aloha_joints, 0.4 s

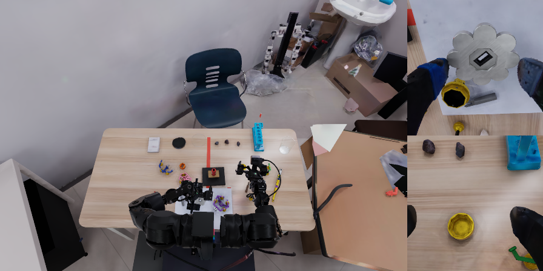R joints 11 21 -14 66 30 -1 -13, 409 -204 101, 86 7 -51, 2 -99 -10, 79. L joints -31 -36 70 95 -25 -36 56, 214 57 73, 5 -23 -97, -99 12 -8, 63. Camera -139 9 1249, 53 2 -85, 1 -100 -2
[-0.547, -0.634, 1.216, 1.666, -0.429, -0.634, 0.970, 0.69, 0.189, 0.362, -0.238, 1.155, 0.518, -0.011, -0.222, 0.87]

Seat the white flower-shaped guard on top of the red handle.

[-0.524, -0.832, 1.186, 1.752, -0.381, -0.540, 0.554, 0.24, 0.189, 0.362, -0.238, 1.155, 0.518, -0.011, -0.222, 0.88]
